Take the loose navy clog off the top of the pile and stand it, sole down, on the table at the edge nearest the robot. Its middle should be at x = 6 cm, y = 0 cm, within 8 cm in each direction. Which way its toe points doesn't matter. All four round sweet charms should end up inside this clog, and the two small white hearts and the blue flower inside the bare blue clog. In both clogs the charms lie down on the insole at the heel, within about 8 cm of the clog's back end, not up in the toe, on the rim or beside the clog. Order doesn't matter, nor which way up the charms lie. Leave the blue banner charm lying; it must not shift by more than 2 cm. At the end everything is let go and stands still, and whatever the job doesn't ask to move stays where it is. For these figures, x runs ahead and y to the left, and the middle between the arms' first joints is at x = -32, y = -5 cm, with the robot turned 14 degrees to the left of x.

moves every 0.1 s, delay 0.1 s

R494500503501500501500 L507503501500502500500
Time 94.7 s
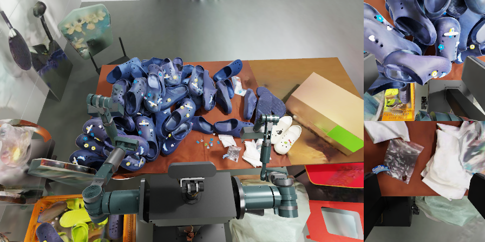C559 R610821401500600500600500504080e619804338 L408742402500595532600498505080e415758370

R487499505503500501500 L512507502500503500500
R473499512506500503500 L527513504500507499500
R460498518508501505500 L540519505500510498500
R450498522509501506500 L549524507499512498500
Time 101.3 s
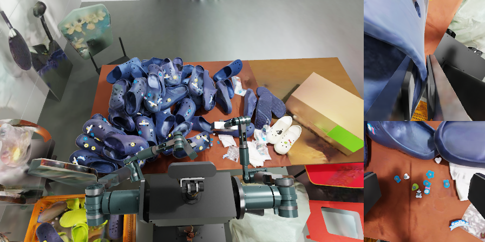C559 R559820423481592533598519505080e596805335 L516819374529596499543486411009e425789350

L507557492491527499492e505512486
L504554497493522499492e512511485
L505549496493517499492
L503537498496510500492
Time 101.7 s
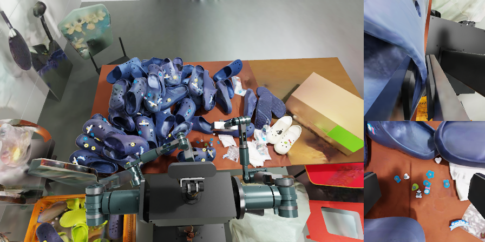C559 R559820423481592533598519505080e596805335 L518843371526594477508474404009e426794346

L500526500
L500516499e506509487
L500510499e507509487
L502504498499500499524
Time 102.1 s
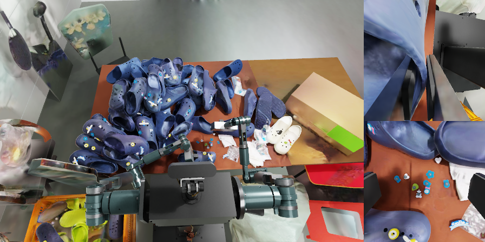C559 R559820423481592533598519505080e596805335 L518851372525594476507474404009e428795344

L500501499500500500524
L500500500500500500510
hold
hold
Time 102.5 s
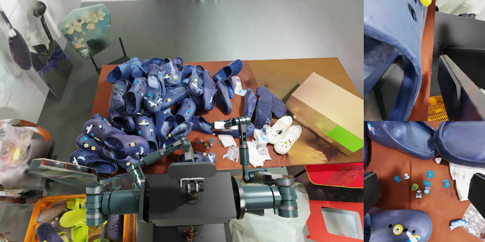C559 R559820423481592533598519505080e595805335 L519851372526594476507474404032e429795343

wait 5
R497505500499504500500 L499494501
R494509500497507500500 L497488503
R487519500493513500488 L493474508
R481527501491519500488 L490462511
R474534500489523500482 L488453517
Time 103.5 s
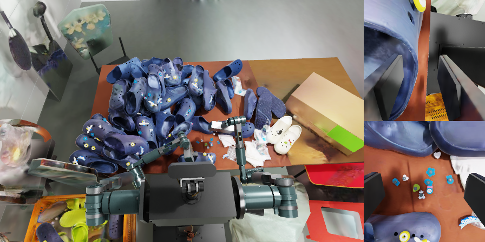C559 R555828423488595528597517483070e588803335 L516841374526593476506473404032e428793346

R471539500487527500485e474488509 L485448521
R469540499487528500482e478484514 L478450523503497501506
R472540501487528499485 L472453523504495502506
R474535500488525500485 L464458520505495502509
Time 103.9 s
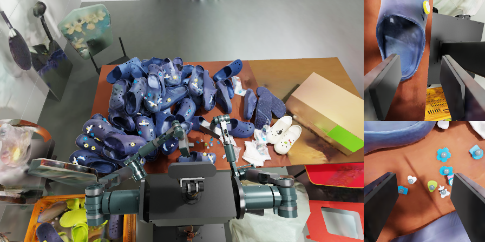C559 R543847423499599511580508440044e578797339 L506819382525595479510476404038e424787353

R476530500490521500488e489479522 L459462519506493502508
R483520501493514500493e502485521 L456465518506492503511e469487515
R494512501496508499495 L455466518506493503509e468485515
R498506500498504500500 L453466519506493503511
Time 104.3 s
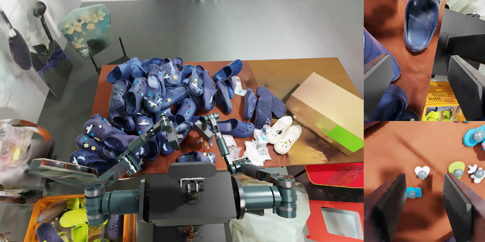C559 R536856423501600500563500422031e573791345 L487803389522597489521485403054e414782358

R499501500 L454466518506492503509
Re514500507 L454465517506492503511
Re517501508 L455465517506492503509
R504500502 L460469516506493503509
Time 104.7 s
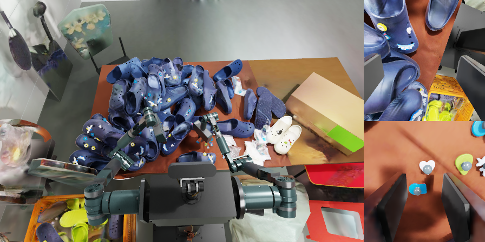C559 R535857423500600500563500422031e575790347 L466788395517598500533494406071e404776361

L464473514505494502507
L476482509503496501500
Re515499507 L486489506502497501500
Re514499507 L493495503
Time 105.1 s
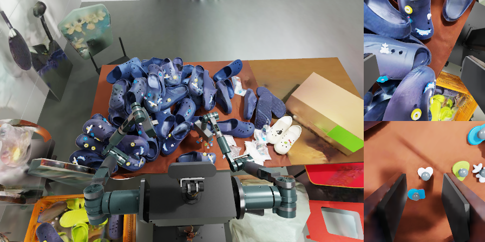C559 R534856422499600500563500422031e576790348 L455780399514599506539500408078e398772363

R502500501 L498498501
hold
hold
hold
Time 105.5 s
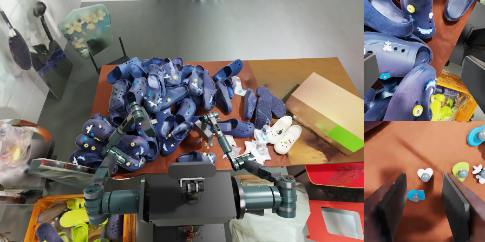C559 R536857423500600500563500422031e578790349 L455779399515599507540500408078e398771363

hold
hold
hold
hold
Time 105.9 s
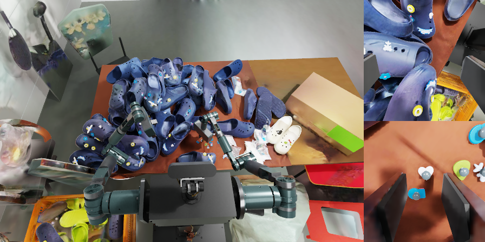C559 R535856423500600500563500422031e579790350 L455779399515599507540500408078e398771363

R500505499
R500510499
R500515499
R500518498
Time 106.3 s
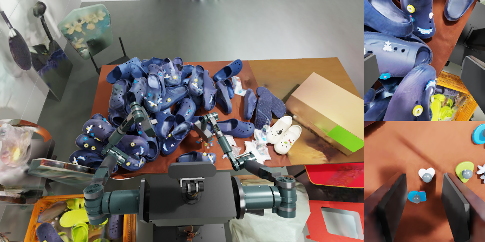C559 R535860423500600500563500422031e579790350 L455779399514599507540500408078e398771363

R500514498e509500503
R500509499e510499505
R503504501501499499470
R501500501500499500470
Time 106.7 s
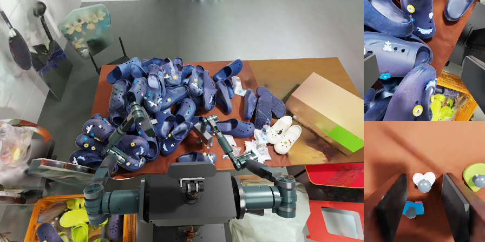C559 R535864423500600500563500422017e581790350 L455779399514599507540500408078e398771363

R500500500500500500485
R500500500500500500485
R500500500500500500485
R500495500
R500490499
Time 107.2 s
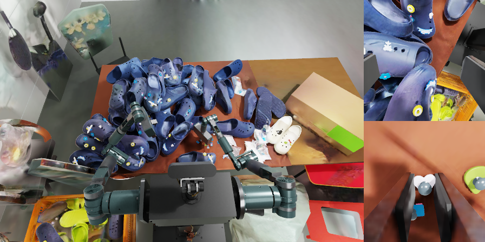C559 R536864422501600500563500422017e582790351 L455779399515599507540500408078e398771363

R500477501
R500467501
R499464501
R499463501e508493510
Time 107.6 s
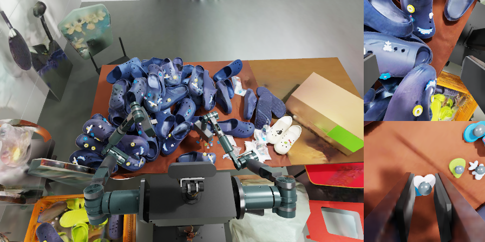C559 R536852422501600499563499422017e582789352 L455779399514599507540500408078e398771363

R500474501e510493510
R502484503
R501493501
hold
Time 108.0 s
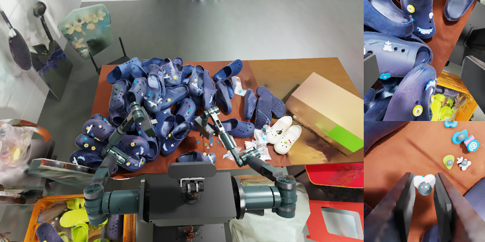C559 R536844422501600500563499422017e584787354 L455779399514599507540500408078e398771363

hold
hold
R506498504500497500490
R511496507500493500490
R525493515500486500490
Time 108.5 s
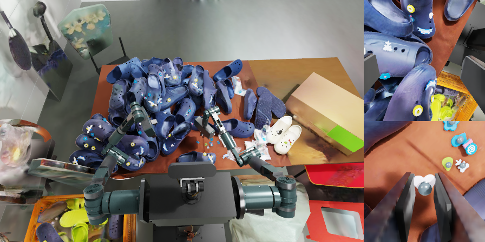C559 R538843424500600500567500426017e587786356 L455779399514599507540500408078e398771363

R537490521500479500490
R548491528500475499490
R552492531500471500490
R552499530500472500490
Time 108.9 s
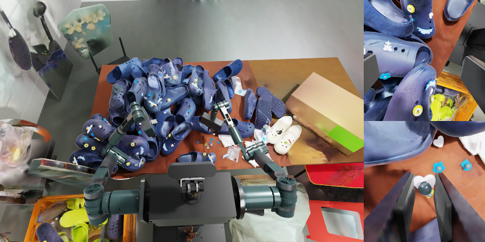C559 R556839435500600499591500458017e597782362 L455779399514599507540500408078e398771363

R550506529501474499490
R533514518500484499490
R515520508500493500490
R504517503500497500514
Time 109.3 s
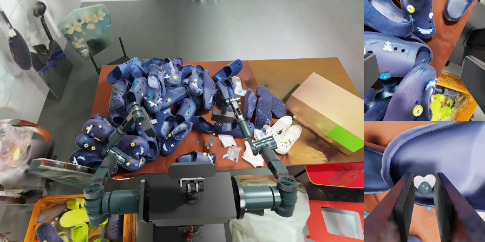C559 R570844445500600501599500484017e605777367 L455779399514599507540500408078e398771363

R502513499499500500507
R501507499
hold
hold
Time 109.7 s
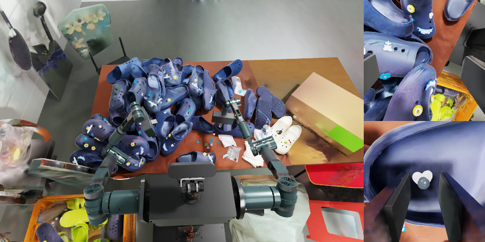C559 R571848445501600500599499484024e605777367 L455779399514599507540500408078e398771363

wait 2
R499492500
R499485500
R488477494502493500500
R475470487503486500500
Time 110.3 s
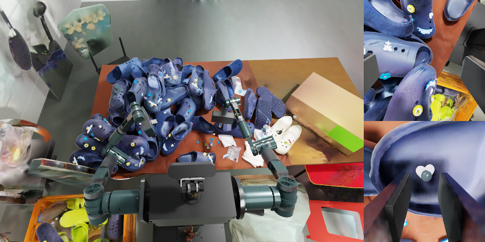C559 R569842443501600500599500488024e605778366 L455779399514599507540500408078e398771363

R460482479504477501504
R448494474506471501500
R444500470506470501500
R444501470505469501500
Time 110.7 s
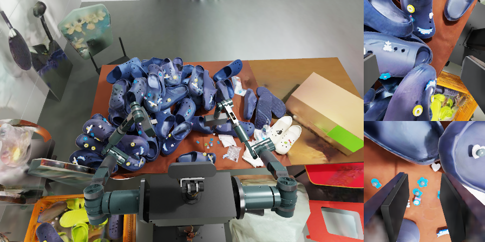C559 R549836432497600508596501528027e603782362 L455779399514599507540500408078e398771363

R447511472504471501505
R450521474505473501505
R470535482503484500500e488516484
R489546491500494500500e490515484
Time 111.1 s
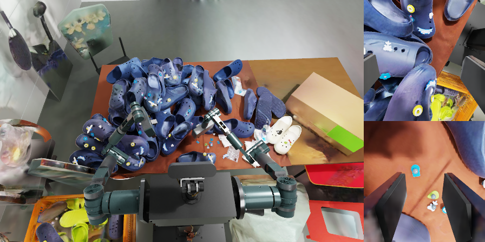C559 R528845422491599513579499562032e599787358 L455779399514599507540500408078e398771363

R496536495
R499521498
R500509500
R500502499
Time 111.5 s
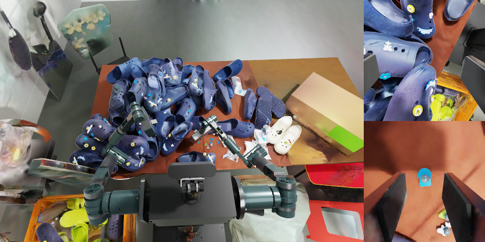C559 R528856421491599512578499563032e597790354 L455779399514599507540500408078e398771363

hold
hold
R501505500
R501511500
R501515499
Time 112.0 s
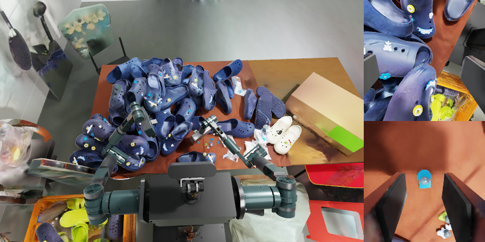C559 R528857421491599512578499563032e597791354 L455779399514599507540500408078e398771363

R501518499
R500514499
R500508499
R500504499500501500468
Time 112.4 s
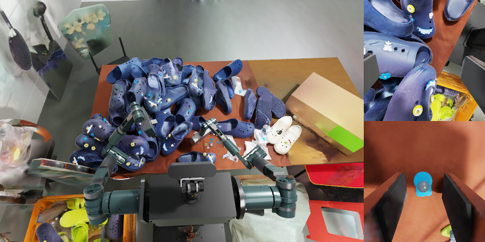C559 R529864421491599512578499563032e596792353 L455779399514599507540500408078e398771363

R500501499500501500468
R500500500500500500487
R500500500500500500487
R500500500500500500487
R500495500
R500490500
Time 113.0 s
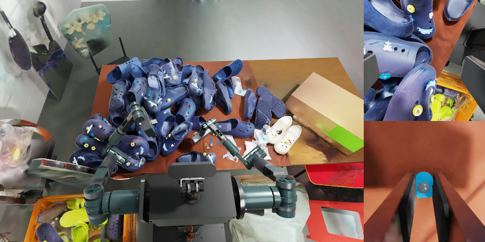C559 R529864420492599512578499563014e596792353 L455779399514599507540500408078e398771363

R500481501
R500474500
R500479501
R500486502
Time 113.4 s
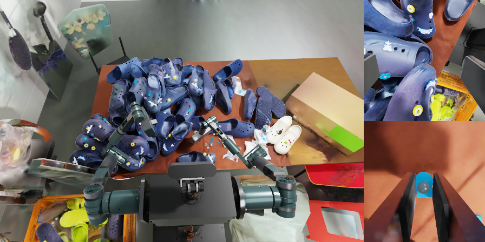C559 R528855420491599511578499563014e597791354 L455779399514599507540500408078e398771363

R500494501
hold
hold
hold
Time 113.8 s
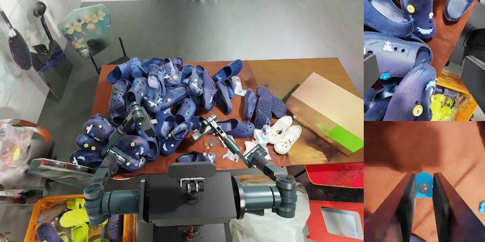C559 R528854420492599511578499563014e596790354 L455779399514599507540500408078e398771363

R497495496
R495492493499501499490
R487485485498503499490
R479479476498504499490
R471481467497505498490
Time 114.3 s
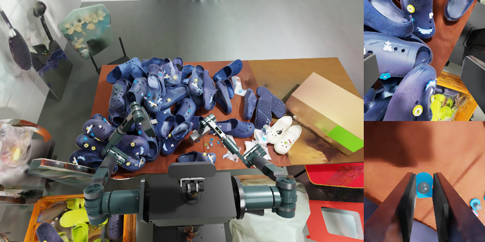C559 R524847413494599509581500559014e593790353 L455779399514599507540500408078e398771363

R466484461496507498490
R462491458496507498490
R462499456495507498490
R467511461496506498490
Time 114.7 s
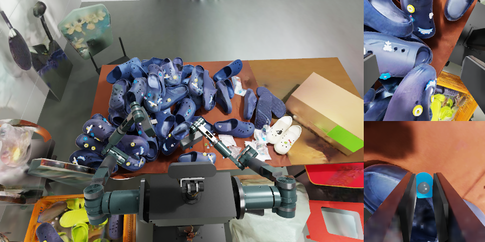C559 R510843395498600504587500549014e582790349 L455779399514599507540500408078e398771363

R472522468497505498490
R484523480498502499490
R496522493e503500501
R499517498499500500514e506498505
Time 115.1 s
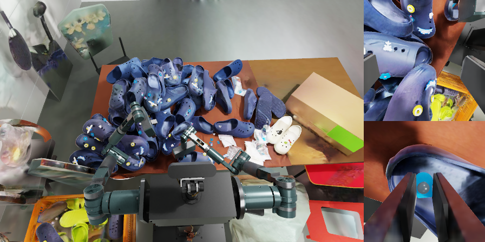C559 R502853385500600500589500546014e576791345 L455779399514599507540500408078e398771363

R502512501500500499508
R500506500
hold
hold
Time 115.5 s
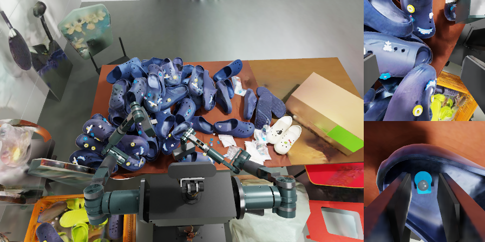C559 R502855386501600500589499545023e577791346 L455779399514599507540500408078e398771363

hold
R500494500
R500488500
R505476503501501501500
R509464507
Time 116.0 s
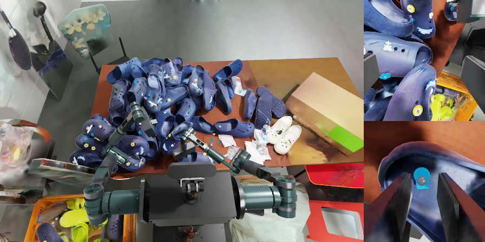C559 R503850385501600500589499545022e579791347 L455779399514599507540500408078e398771363

R524468518503504501500e523495516
R537475527506507501500e535499515
R547487533507508501506
R548496533506508502506
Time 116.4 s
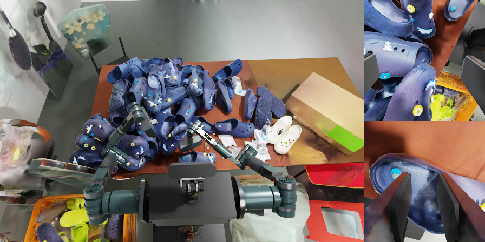C559 R516839396498600507593499537026e590790352 L455779399514599507540500408078e398771363

R551500533506508502506
R550501532507508502500
R551502532507508501505
R550502532506508501500
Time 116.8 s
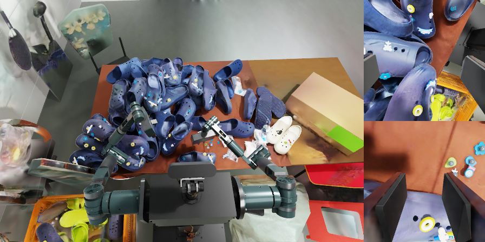C559 R537839411497598518597499526035e606793352 L455779399514599507540500408078e398771363

R547513530505507501505
R544523528505507501500
R530531517503505501500e514511484
R517537509502502500500e504512484
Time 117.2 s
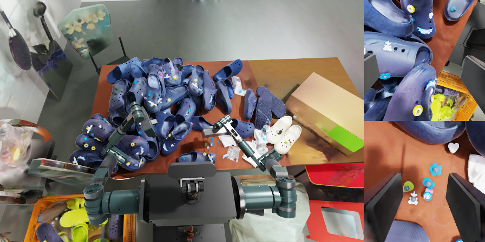C559 R552845423496597525599500517039e617794350 L455779399514599507540500408078e398771363

R507529502
R503517499
R500508499
R500502499
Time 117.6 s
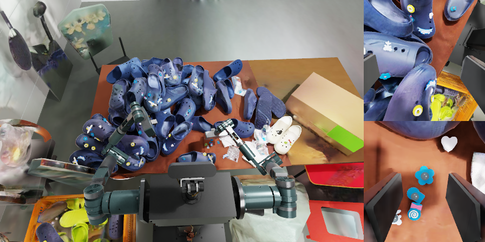C559 R555855425496596526599500515039e618797346 L455779399514599507540500408078e398771363

hold
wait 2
R500505501
R499510502
R499515502
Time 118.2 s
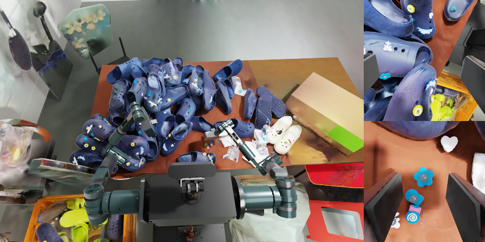C559 R556858425496596526599500515039e618798345 L455779399514599507540500408078e398771363

R499518503
R500514502
R500508501
R500504501500501500461
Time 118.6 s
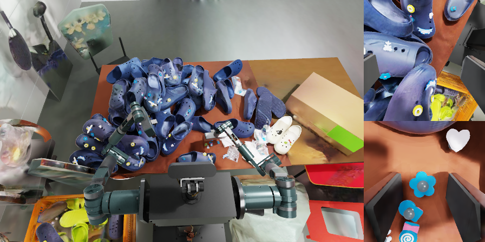C559 R555863426496596526599500515039e616798345 L455779399514599507540500408078e398771363

R500501500500501500461
R500499500500500500481
R500500500500500500482
R500501500500500500483
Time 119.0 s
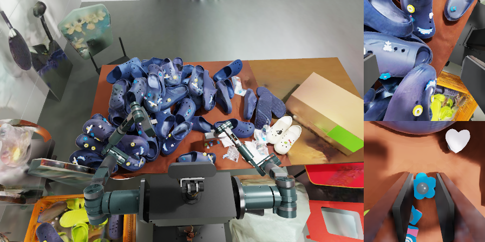C559 R556863426497596526599499515018e616798345 L455779399514599507540500408078e398771363

hold
R500495499
R500489497
R500478495500500500495
R501469494
R501464498
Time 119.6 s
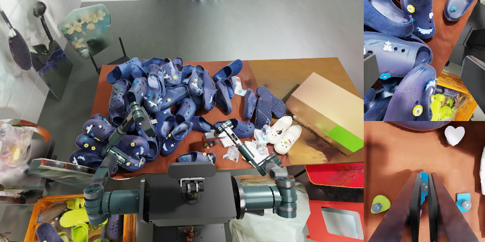C559 R555856423497597525599499515006e617797346 L455779399514599507540500408078e398771363

R500462500
R500473501
R500484502
R500492501e496501500
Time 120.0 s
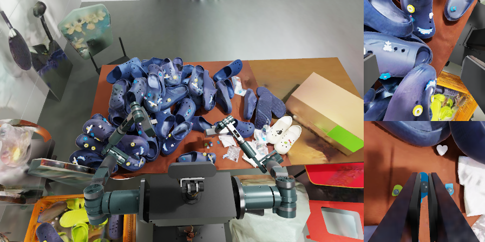C559 R555844423497597526599499515006e618795348 L455779399514599507540500408078e398771363

R500498501e496502498
hold
hold
hold
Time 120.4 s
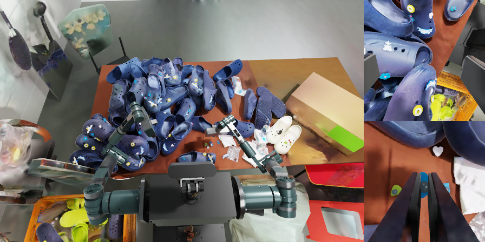C559 R556843424497596526599499514006e617795349 L455779399514599507540500408078e398771363

R504498504498501500496
R509496508496503500496
R519492518492506501496
R527489526489508501496
R533492532488511500496
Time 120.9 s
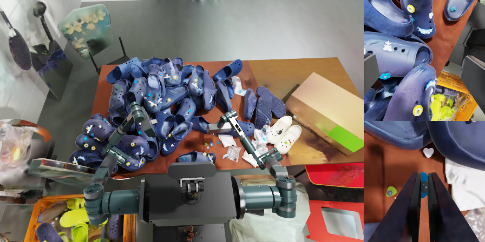C559 R564841431499599514600500507006e615790355 L455779399514599507540500408078e398771363

R535498534486512500496
R523508523491507500496
R510514512496503500496
R503515503498501500514
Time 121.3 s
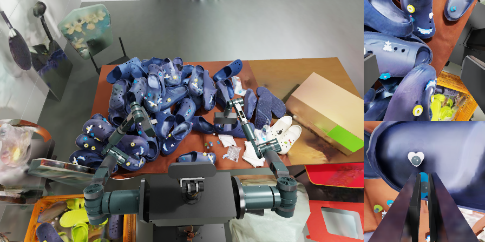C559 R574844441500600500600500495006e611780364 L455779399514599507540500408078e398771363

R500512500499501500507
R500506500
hold
hold
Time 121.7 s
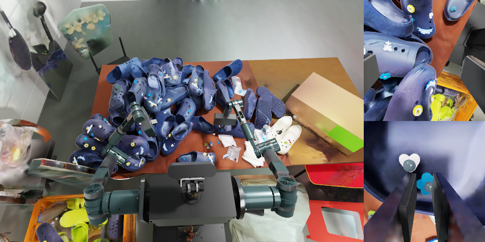C559 R574847441500600500600500494013e610780365 L455779399514599507540500408078e398771363

hold
R500494500
R500489500
R497482492503500500500
R495476484506500500500
